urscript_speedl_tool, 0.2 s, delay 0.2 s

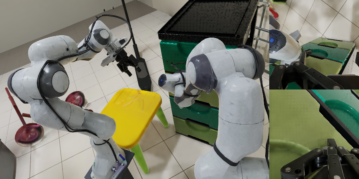R 179 895 869, 57 76 31, -81 59 1, 0. L -152 630 859, 44 85 -30, -70 53 48, 88. Camera 1457, -16 65 75, 97 24 0

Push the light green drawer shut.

speedl(in_tool([0.092, 0.025, -0.171, 0.00, 0.00, 0.00]), a=5) # right
rq_move(132) # right
speedl(in_tool([0.000, -0.001, -0.002, 0.00, 0.00, 0.00]), a=5) # left
rq_move(0) # left
